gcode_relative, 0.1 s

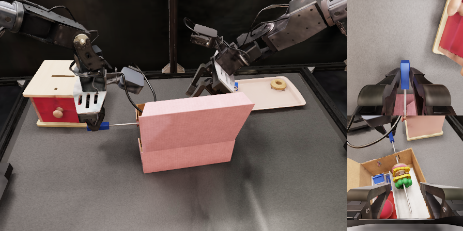R 181 -21 113, 2 72 -69, 97 -17 -15, 51. L 158 198 69, 0 0 -100, 100 8 0, 14. Camera -314 55 530, 73 -6 -69, -8 -100 0

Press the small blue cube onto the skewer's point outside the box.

T1 G91 G1 X4.3 Y-6.0 Z-0.4 A-1.7 B2.4 C-2.8 S50.9
T2 G91 G1 X0.0 Y0.0 Z0.0 A0.0 B0.0 C0.0 S0.0
